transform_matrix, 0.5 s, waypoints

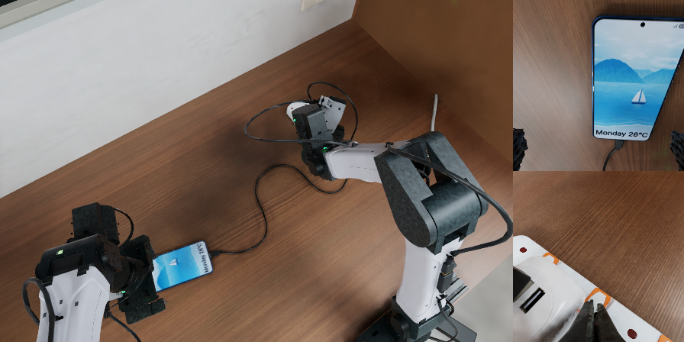R 459 -412 48, 49 -67 -56, -82 -58 -3, 0. L 345 118 88, -6 -21 -98, 97 -24 -1, 89. Camera 159 9 764, 36 -25 -90, -56 -83 1
right matrix: 0.302 -0.818 0.490 0.459 -0.471 -0.575 -0.669 -0.412 0.829 -0.028 -0.559 0.048; gripper: 0.000
left matrix: 0.228 0.972 -0.061 0.345 0.949 -0.236 -0.209 0.118 -0.217 -0.010 -0.976 0.088; gripper: 0.089

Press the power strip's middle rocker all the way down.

right matrix: 0.322 -0.829 0.457 0.452 -0.454 -0.559 -0.694 -0.417 0.831 0.016 -0.556 0.045
left matrix: 0.228 0.972 -0.060 0.345 0.949 -0.236 -0.210 0.119 -0.218 -0.009 -0.976 0.088
